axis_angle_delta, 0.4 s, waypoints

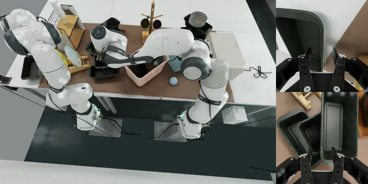R 329 274 219, 35 22 -91, 91 -30 28, 47. L 380 885 89, -41 16 -90, 28 -91 -29, 49. Camera -272 -10 951, 41 3 -91, 8 -100 1

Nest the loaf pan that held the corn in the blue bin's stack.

right position: 0.7 2.0 -1.1; rotation: 0.59 -0.77 -0.26 1.9; gripper: 4.7
left position: 0.0 0.0 0.0
